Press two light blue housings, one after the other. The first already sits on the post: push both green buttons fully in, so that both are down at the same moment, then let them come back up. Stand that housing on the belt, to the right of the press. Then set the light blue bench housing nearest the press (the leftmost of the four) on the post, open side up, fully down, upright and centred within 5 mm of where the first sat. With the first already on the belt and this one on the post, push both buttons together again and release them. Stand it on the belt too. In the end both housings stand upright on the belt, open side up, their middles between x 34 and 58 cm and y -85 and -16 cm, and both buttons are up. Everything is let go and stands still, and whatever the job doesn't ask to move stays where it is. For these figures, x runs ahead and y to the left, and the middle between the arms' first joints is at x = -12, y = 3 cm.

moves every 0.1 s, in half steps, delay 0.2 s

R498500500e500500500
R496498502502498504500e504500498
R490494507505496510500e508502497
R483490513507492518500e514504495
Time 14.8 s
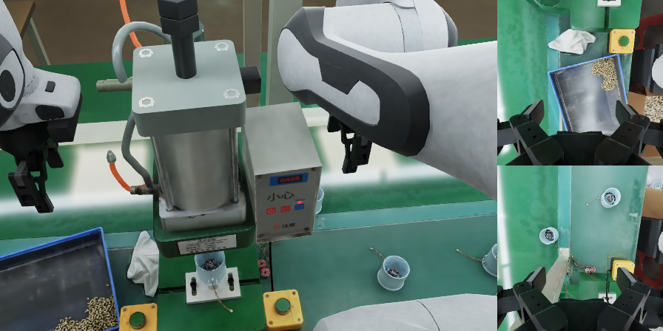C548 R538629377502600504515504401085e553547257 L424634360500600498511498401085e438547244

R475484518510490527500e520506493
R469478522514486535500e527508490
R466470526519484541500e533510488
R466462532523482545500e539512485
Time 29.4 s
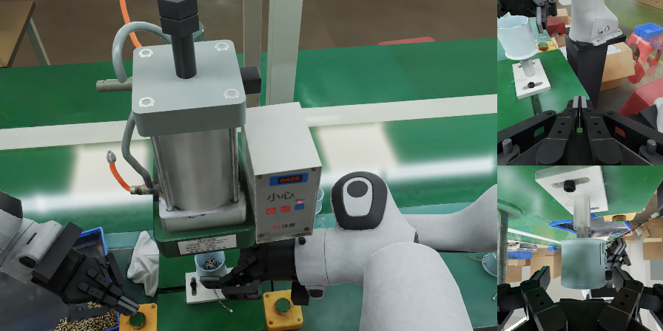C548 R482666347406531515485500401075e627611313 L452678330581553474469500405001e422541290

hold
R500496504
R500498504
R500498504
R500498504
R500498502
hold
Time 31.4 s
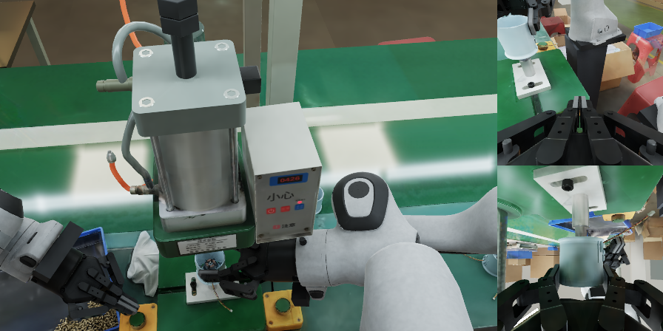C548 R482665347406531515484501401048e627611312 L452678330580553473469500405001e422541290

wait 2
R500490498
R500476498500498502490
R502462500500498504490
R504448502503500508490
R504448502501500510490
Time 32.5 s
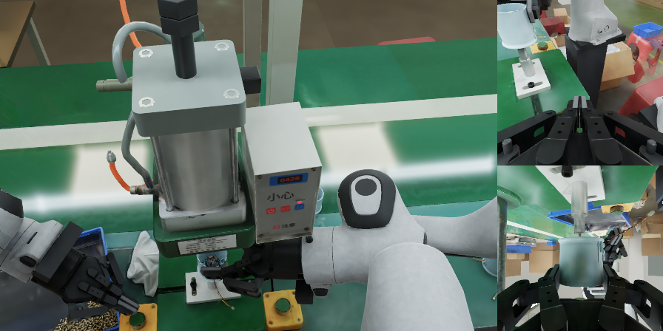C548 R483661346405527515485501401048e628614308 L452678330580553473469500405001e422541290

R507478484498494506490e506524470
R525482482500498506490
R541482487
R564482500498512504490
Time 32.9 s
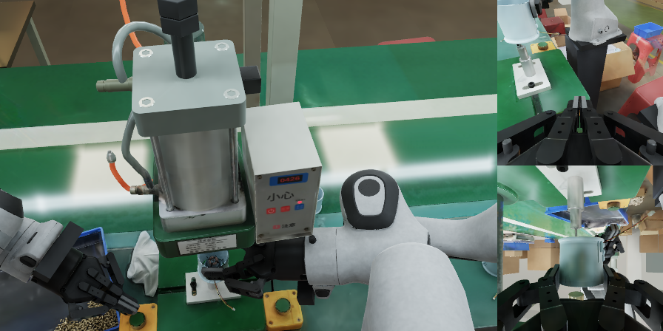C548 R484659344404525513487501401048e629616304 L452678330580553473469500405001e422541290

R581486511498520504490
R569490514498520502490
R573496515498524502490
R575500513498524502490
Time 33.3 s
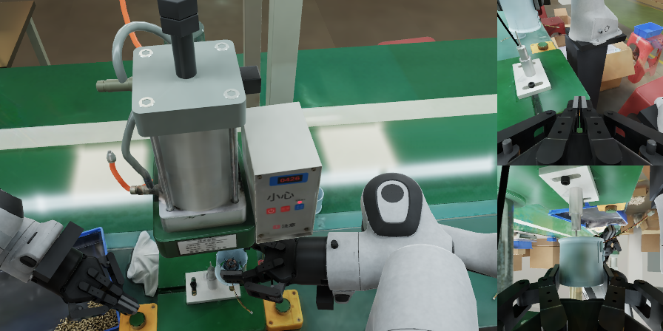C548 R493659344404524516484502401048e630620290 L452678330580553473469500405001e422541291

R579504513498524500490
R585506517498528500490e462492374
R590508522500530498490e456486383
R594510524498530498490
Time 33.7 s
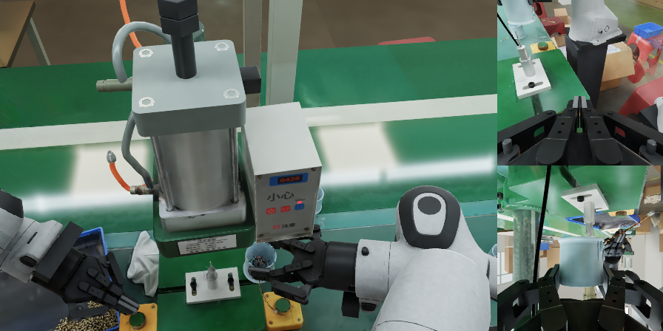C548 R505660346407525527472501404048e626622270 L452678330580553473469500405001e422541291

R571508519496522498490
R570514532494522498490
R569518546492524497490
R576524557492526497490e495472490
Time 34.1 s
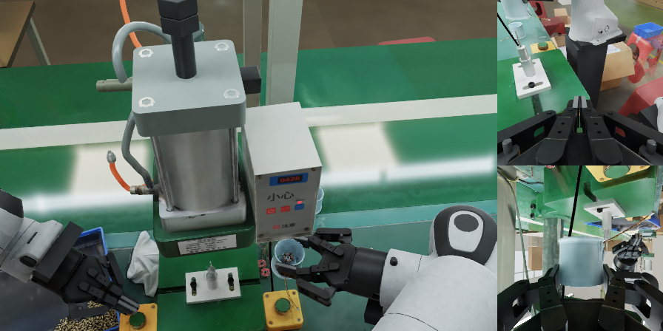C548 R517661348412525540459503409048e620623253 L452678330580553473469500405001e422541291

R559520546492520497490
R556524557492522497490
R552528569492524497490
R556530585494528494490
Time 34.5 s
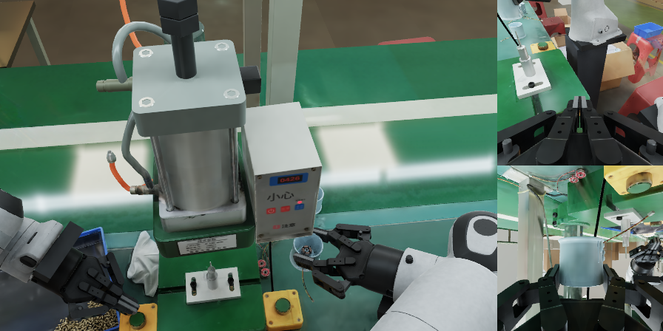C548 R525664354417526548450502413048e617623250 L452678330580553473469500405001e422541291

R542524567494522496490
R539526572492520497490
R537528580490520497490
R540532594490524497490
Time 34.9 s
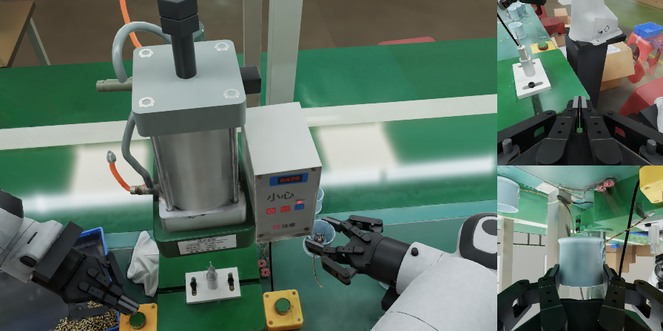C548 R531667362423528557441503419048e618622250 L452678330580553473469500405001e422541291

R531526574490518499490
R529524576490516499490
R531524584490518499490
R536524598490522499490
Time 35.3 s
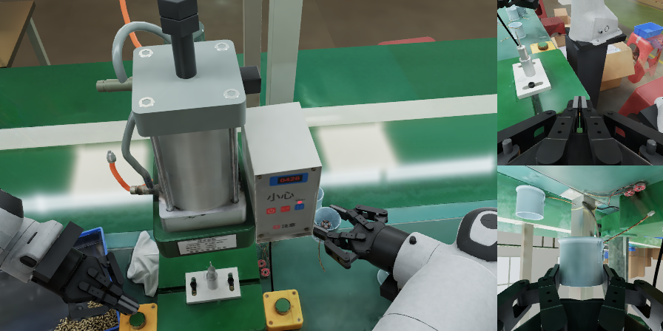C548 R536670373429529565433504426048e621622256 L452678330580553473469500405001e422541291

R535524606490522499490
R531524610490520501490
R529522610490518501490
R527518612490518501490
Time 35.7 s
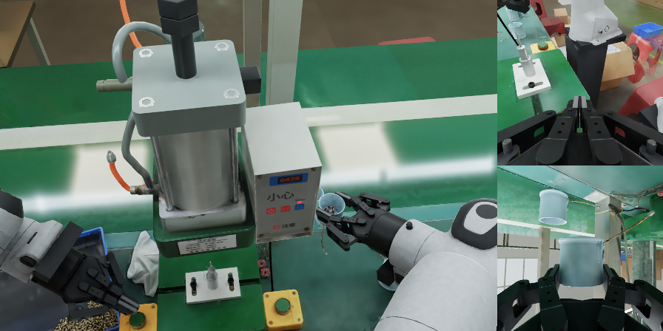C548 R540673384436530571427503432048e624621263 L452678330580553473469500405001e422541291

R525514615492518501490e525456609
R523512613492518501490
R521506615494516500490
R522500617496514498490
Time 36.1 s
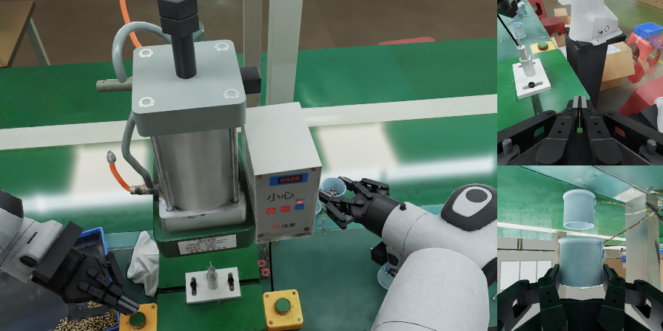C548 R543677398442531575421501439048e628621275 L452678330580553473469500405001e422541291

R522500617498514498490
R522498619498516498490
R520496621498516500490e497442612
R518494621498516500490e493440611
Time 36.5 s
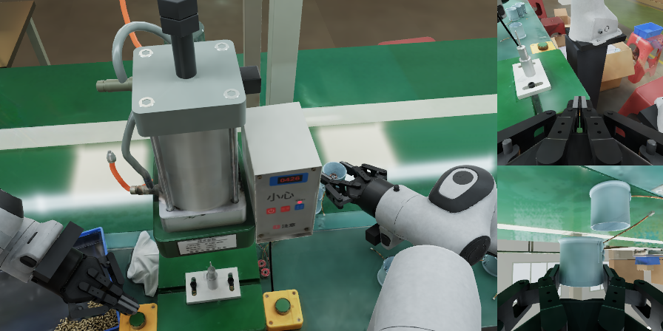C548 R546679410447531578418501443048e630619285 L452678330580553473469500405001e422541291

R518494621498516500490
R516490623500514498490
R516488617500514500490
R515502613500514500490e478458602
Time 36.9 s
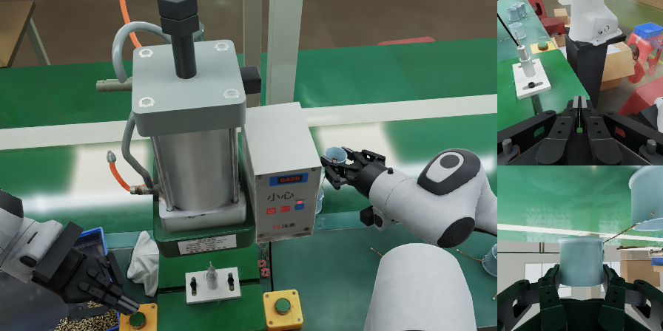C548 R549682426453531583413500451048e630616299 L452678330580553473469500405001e422541291

R513514609500516502490e476470600
R509532586500512502490
R504540564500508500490
R501538544
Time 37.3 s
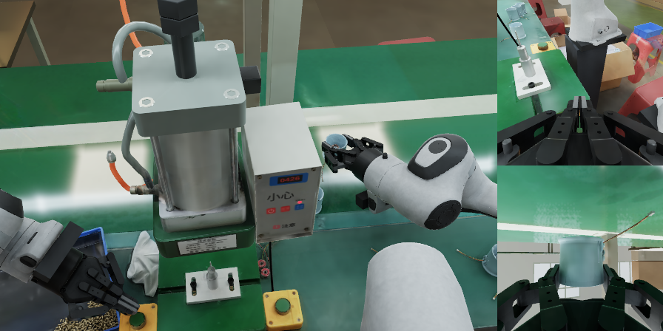C548 R551685439458532585410501456048e628614310 L452678330580553473469500405001e422541291

R500532534502504504490
R498520532504504506490
R496512532506504506490
R494504534506504506490e494510524
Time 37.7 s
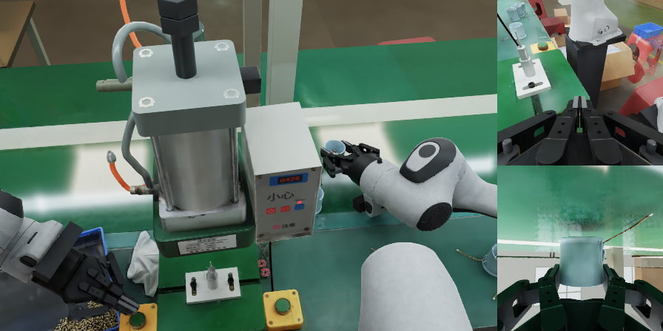C548 R552694441460534585410502456048e627616315 L452678330580553473469500405001e422541291

R494498534504504506490e492500527
R494498532504504506490
R494500532502504504490
R494502532e490488533
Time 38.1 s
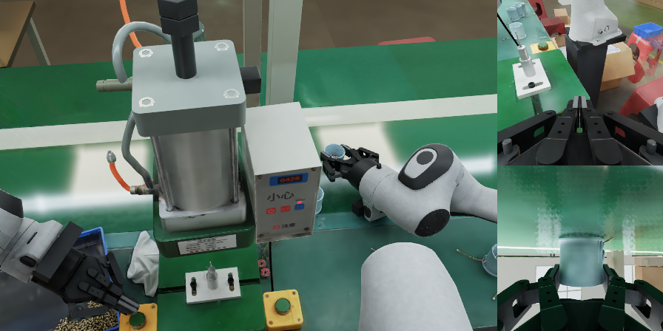C548 R552696441459533585410501457048e627619315 L452678330580553473469500405001e422541290

R494504532
R494506530
R494508530
R494508528
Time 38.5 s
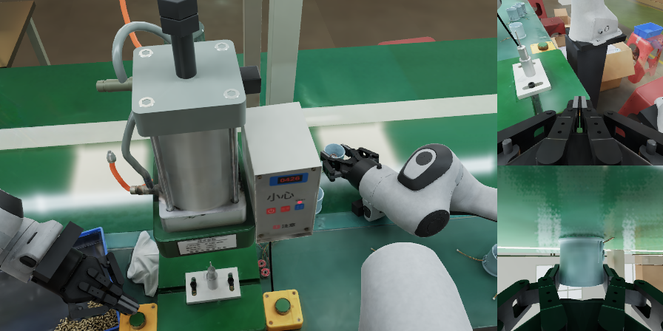C548 R552696442459532586410501457048e627619315 L452678330580553473469500405001e422541290

R494506528e488482535
R494506528502504502537e488482535
R494506528502504502537
R494506528500502500537
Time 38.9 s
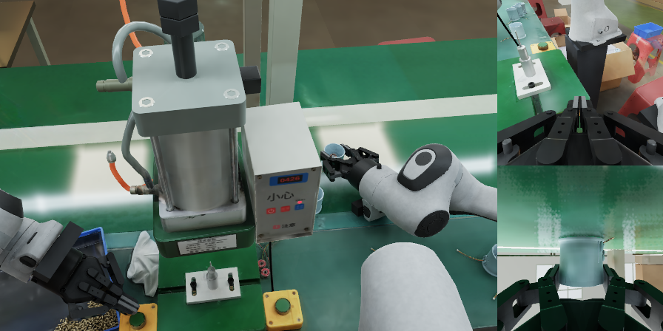C548 R552696442459531586410500457048e627619315 L452678330580553473469500405001e422541290

R494498528502502500529
R496484528502502500520
R499480520502500500511
R501482510
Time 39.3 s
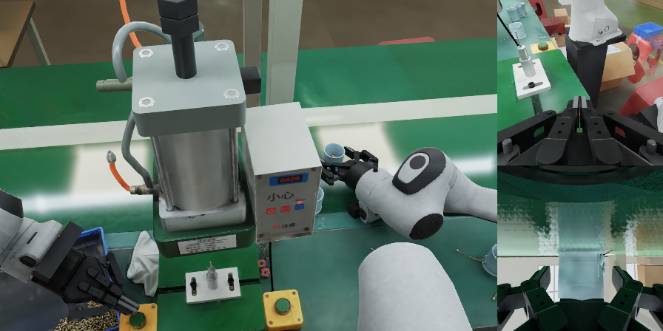C548 R551700443460531586409500458079e626619318 L452678330580553473469500405001e422541290

R504486502
R504490498
R502496494
R499500492
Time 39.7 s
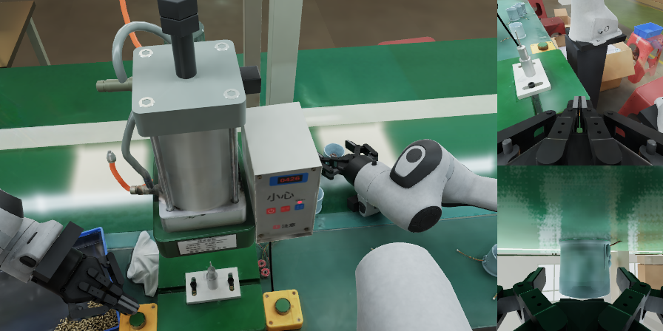C548 R551697446460531586409501458085e625616321 L452678330580553473469500405001e422541290

R497500492
R497500492
R497500492
R499484490
R501468490
R509438477
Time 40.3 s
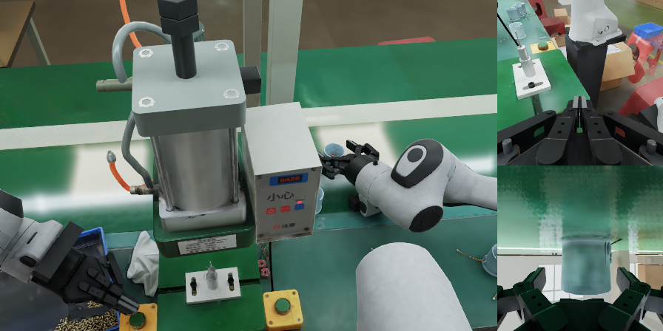C548 R552697445460531586409501458085e625615320 L452678330580553473469500405001e422541290

R514416467
R526408432
R536410402
R537440385498502494500
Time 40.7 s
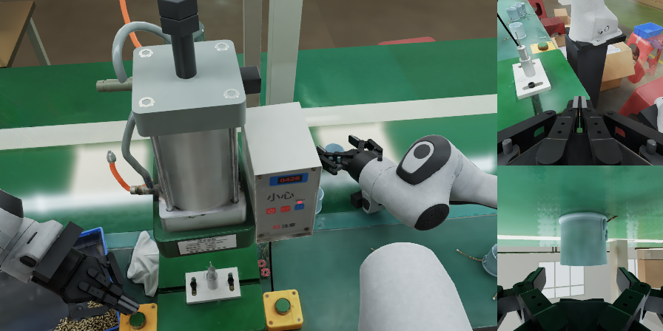C548 R552689443460529587409499458085e627613315 L452678330580553473469500405001e422541290

R532468380496504496500
R525490384496504496500
R513498417
R509498423500500496495e499502416
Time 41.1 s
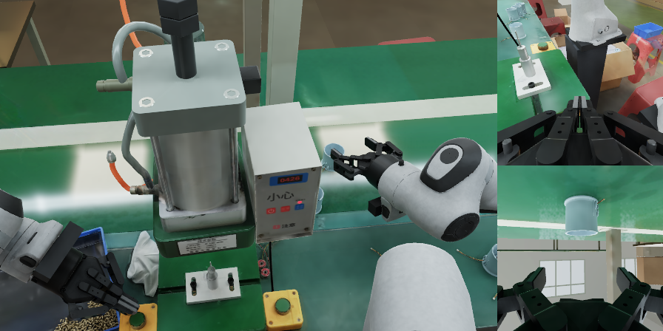C548 R557680431460529587409500459085e628606300 L452678330580553473469500405001e422541290

R511498423502498496495e494510412
R514496413
R514494433
R515490429
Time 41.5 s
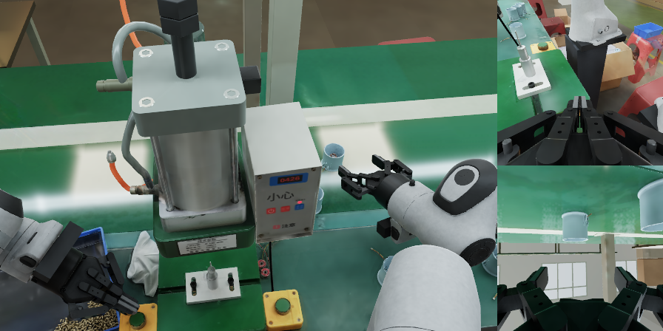C548 R560680416462532587408499460080e628605285 L452678330580553473469500405001e422541290

R513490427504502500500
R513490417
R510490435
R514490431
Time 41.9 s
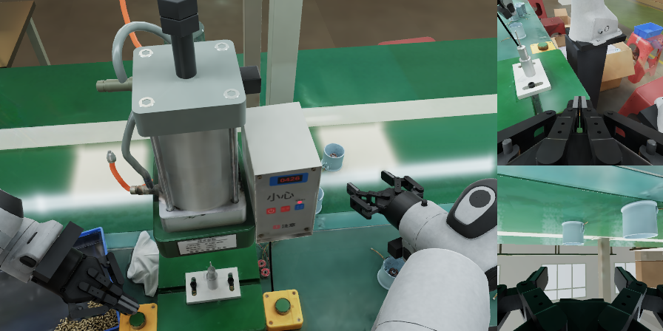C548 R563681406462532587408500460080e626606273 L452678330580553473469500405001e422541290

R513490429
R515492419
R512488439506502502500
R514492439508502501494
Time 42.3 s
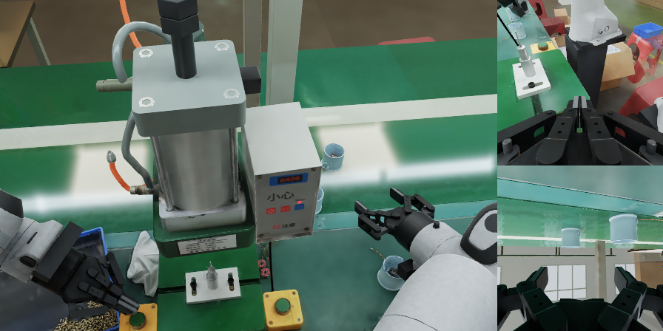C548 R565681394463533587408500460080e621610258 L452678330580553473469500405001e422541290

R512498433508502501494
R513508423506500502500
R508506443508502501500
R509508449510502501500e418590437
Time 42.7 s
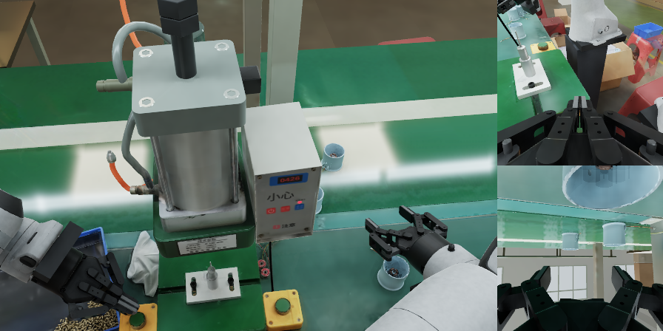C548 R569682381463535586408500461074e610621240 L452678330580553473469500405001e422541290

R505512458510500501500e431572454
R503518458506498502500
R510522461504498504500
R512520467
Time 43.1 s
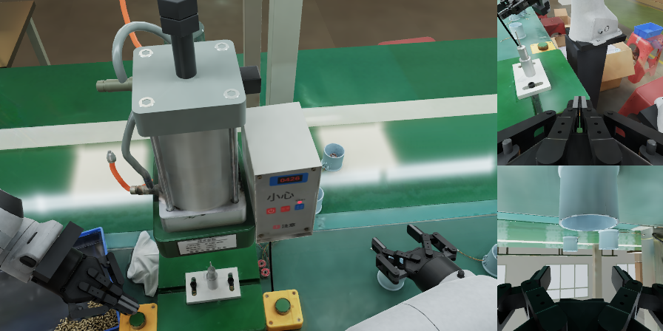C548 R571683372465533588407501462074e598631229 L452678330580553473469500405001e422541290

R509512479504498504500e486516495
R507510486504498504500e498506500
R505512488
R507520484
